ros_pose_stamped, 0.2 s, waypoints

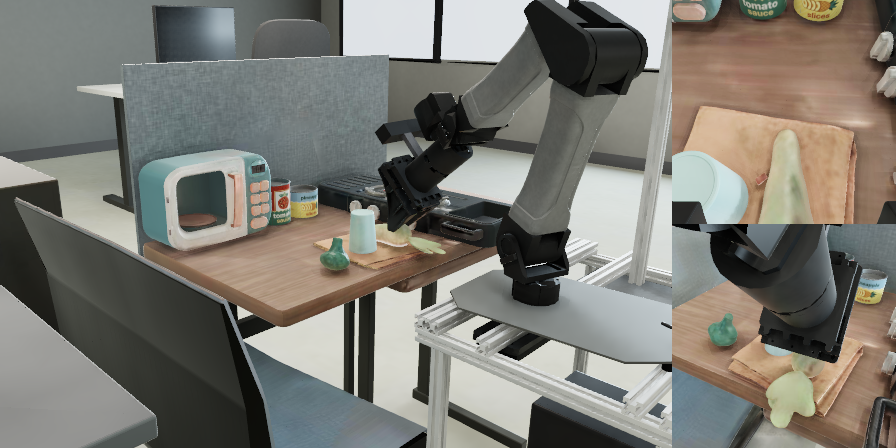R 304 -67 44, 74 5 -67, 6 -100 0, 30. Camera -388 761 379, 69 -67 -29, -70 -72 0
pose: {position: {x: 0.3040, y: -0.0668, z: 0.0442}, orientation: {x: -0.913, y: -0.026, z: -0.406, w: 0.014}}
gripper: {position: 0.0298}

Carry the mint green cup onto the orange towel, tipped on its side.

pose: {position: {x: 0.3082, y: -0.0694, z: 0.0441}, orientation: {x: -0.910, y: -0.033, z: -0.413, w: 0.017}}
gripper: {position: 0.0594}
